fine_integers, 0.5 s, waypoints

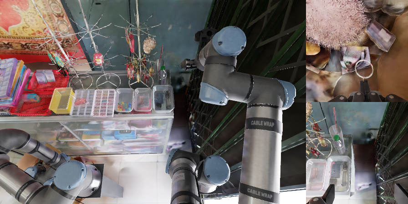R 377 -232 429, 50 0 -87, 0 -100 0, 88. L 144 703 -469, 23 -8 -97, 93 -28 24, 3. Camera -119 -30 985, 51 -2 -86, -3 -100 0
37691,-23243,42893,30354,-30,8077,8758,14428,70280,-46941,23558,17514,1999,330

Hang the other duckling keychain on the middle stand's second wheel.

37692,-23240,42895,30354,-29,8078,8760,14034,70432,-45230,23556,17514,1993,3
